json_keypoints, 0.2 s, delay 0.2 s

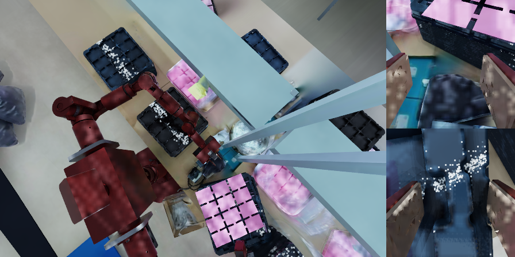R 356 -630 141, 39 -5 -92, -30 -95 -7, 39. L 459 -136 221, 22 -78 -59, -96 -27 -1, 44. Camera 350 -56 1152, 9 16 -98, 87 -49 0
{"right": {"points": [309.3, -624.0, 251.1, 364.9, -602.0, 143.0, 347.1, -658.5, 138.6]}, "left": {"points": [432.1, -42.7, 292.4, 428.1, -144.4, 221.2, 489.7, -127.1, 221.8]}}

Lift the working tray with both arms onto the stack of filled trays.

{"right": {"points": [308.0, -624.0, 267.0, 363.8, -601.8, 159.0, 346.4, -658.3, 154.6]}, "left": {"points": [432.1, -42.7, 292.4, 427.7, -144.4, 221.2, 490.1, -127.0, 221.8]}}
